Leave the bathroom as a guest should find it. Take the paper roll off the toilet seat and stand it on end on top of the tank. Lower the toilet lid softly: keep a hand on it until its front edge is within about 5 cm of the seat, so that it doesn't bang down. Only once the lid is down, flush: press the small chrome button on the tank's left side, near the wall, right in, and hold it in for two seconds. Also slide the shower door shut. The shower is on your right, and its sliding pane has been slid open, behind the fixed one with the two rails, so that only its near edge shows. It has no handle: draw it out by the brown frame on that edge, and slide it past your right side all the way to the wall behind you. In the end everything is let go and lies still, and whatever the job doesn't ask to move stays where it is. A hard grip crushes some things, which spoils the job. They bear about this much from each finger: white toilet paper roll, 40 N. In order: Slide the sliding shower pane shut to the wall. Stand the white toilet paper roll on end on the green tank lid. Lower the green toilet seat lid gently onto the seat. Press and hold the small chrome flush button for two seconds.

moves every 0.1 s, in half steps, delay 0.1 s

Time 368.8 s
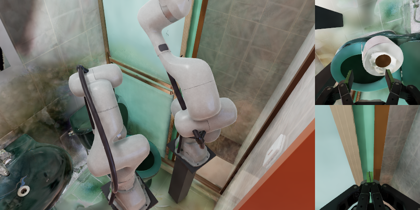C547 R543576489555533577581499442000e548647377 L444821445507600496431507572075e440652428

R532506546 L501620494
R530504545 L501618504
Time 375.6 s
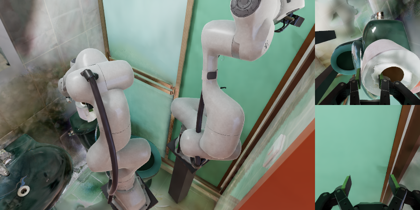C547 R610577435569534564568500427087e555669363 L405752475497600498444501583040e457620392

R502494503 L470572534504506502490
R502496503 L475548527504506502490
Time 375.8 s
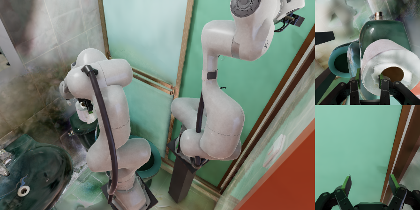C547 R610577435569534564568500427087e555669363 L403758477497600497444501583040e455622398

R501496502 L479526525504506502490
R501496502 L480510527505506504490
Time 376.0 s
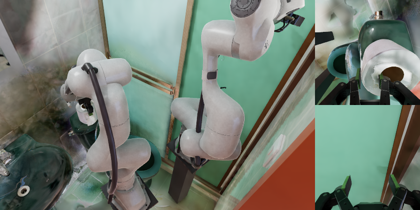C547 R610576435569533564568500427087e555669363 L403762476497600497444501583040e454623400

R501496502 L482500527505506504490
R501496502 L482500527505506504517
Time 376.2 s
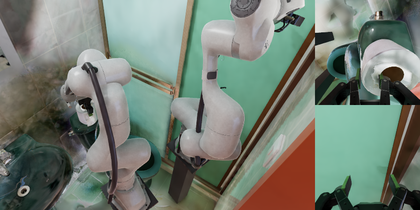C547 R610576435569533564568500427087e555669363 L402763477497600497444501583040e454624401

R501496502 L483500524504506502517
R501496502 L485502520504504502517
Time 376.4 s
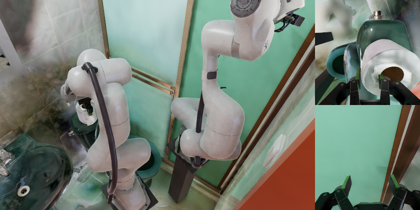C547 R610576435569533564568500427087e555669363 L402762478496600498445500584043e454624401

L488506514501502502510
L495508506
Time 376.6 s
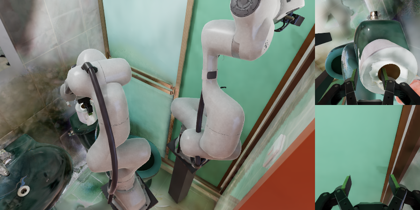C547 R610576435569534564568500427087e555669363 L401762479496600499446499584057e454624402

L500508503
L503506500
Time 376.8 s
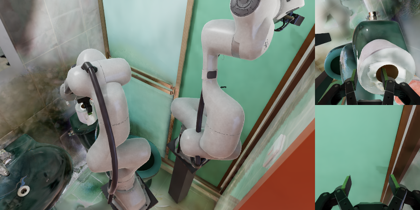C547 R610576435569534564568500427087e555669363 L400762480496600499446498584057e453625402

R502498496
R500498497
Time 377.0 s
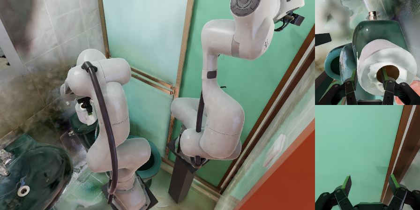C547 R610576435569534564568500427087e555669363 L400763480496600499447499584057e453625403

hold
hold
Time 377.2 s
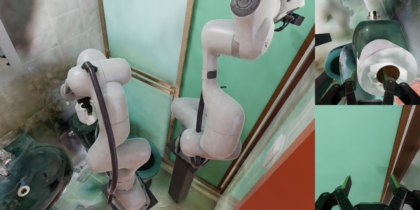C547 R610576435569533564568500427087e555669363 L400763480496600499447499585057e453625403

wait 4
L502466499502500499508
L502434499502500499508
L503400493502500499505
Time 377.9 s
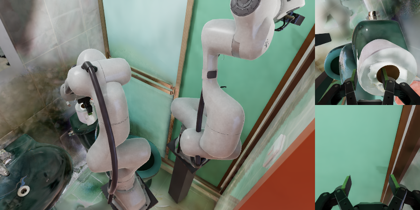C547 R610576435569533564568500427087e555668363 L400762481495600499447498585061e453625403

L507376483
L518394443506490488494
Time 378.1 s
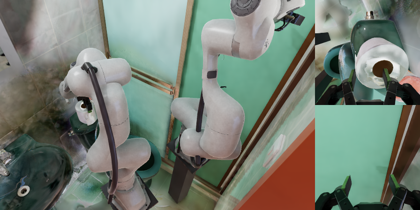C547 R610576435569533564568500427087e555668363 L400757482496600501447497584064e454623400

L527422407515482480500
L538468380524474468494
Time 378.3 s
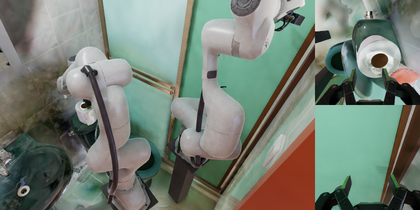C547 R610576435569533564568500427087e555668363 L400749482498600503445496583061e455621394

L549504365529472462500
L550542381534472461494
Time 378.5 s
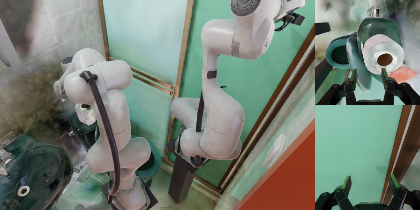C547 R610576435569533564568500427087e555668363 L402746475506599509438497579058e456618387

L549570404535472463500
L544594434533474467494
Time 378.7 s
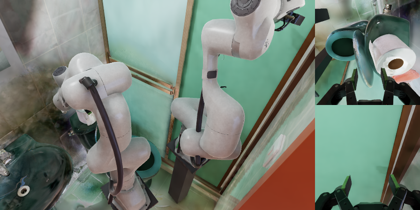C547 R610576435569533564568500427087e555668363 L405749467516597520432497573054e456617382

L536610455530474469500
L527620469526476471495
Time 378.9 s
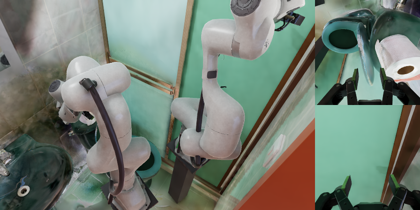C547 R610576435569533564568500427087e555668363 L409755463524592532426496567051e456617382

L519630474524476471500
L515620480518480473500
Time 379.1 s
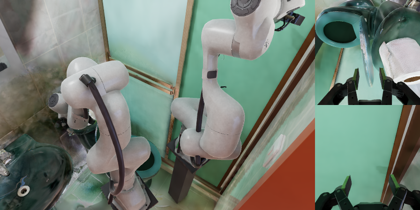C547 R610576435569533564568500427087e555668363 L411763461528587541421496561049e453619387

L512604486516484474500
L504564499510492483500
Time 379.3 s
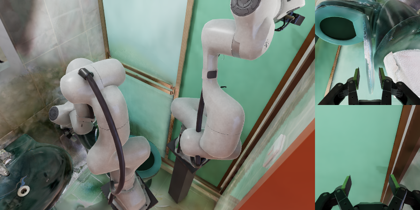C547 R610576435569534564568500427087e555668363 L413772459531583547417499556048e450622394

L502532506507496490500
L501510509504500495500
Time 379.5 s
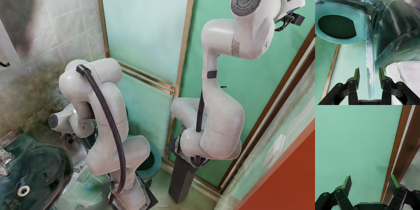C547 R610576435569534564568500427087e555668363 L413778458533580550416501553048e446625399

L506496508505500497500
L509492506
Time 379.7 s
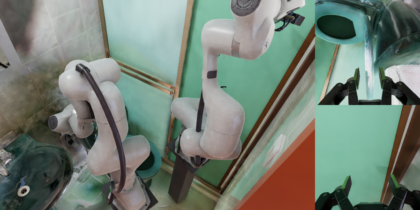C547 R610576435569534564568500427087e555668363 L412779459533580550415502553048e445626401

L510494503
L508496501
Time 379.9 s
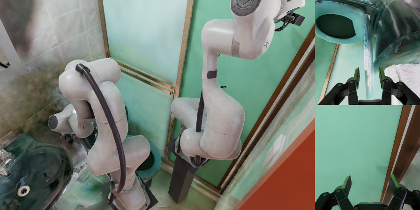C547 R610576435569534564568500427087e555668363 L412779459533580551415502553048e445626401

L506496498
L503496498
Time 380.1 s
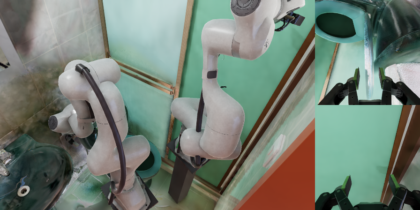C547 R610576435569534564568500427087e555668363 L412779459534579551415502553048e445626401

L503498498
L503498498
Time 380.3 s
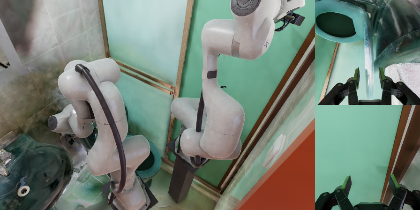C547 R610576435569534564568500427087e555668363 L412778459534579551415502553048e445626401

L503498498
L503498498
L503498498
L503498498
L503498498
L503498498
hold
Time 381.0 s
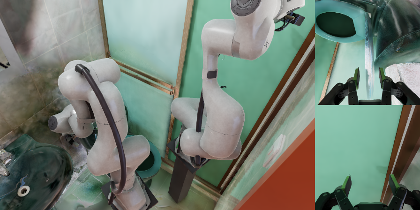C547 R610576435569534564568500427087e555668363 L413778459534579551415502553048e445626401

hold
hold
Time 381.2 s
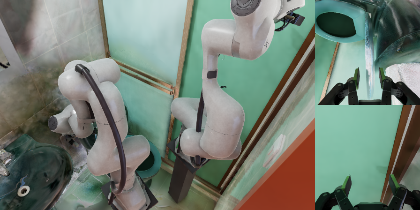C547 R610576435569534564568500427087e555668363 L413778459534579551415502553048e445626401

hold
hold
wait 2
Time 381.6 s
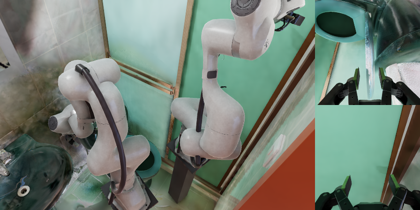C547 R610576435569534564568500427087e555668363 L413778459534578552415502553048e445626400

hold
hold
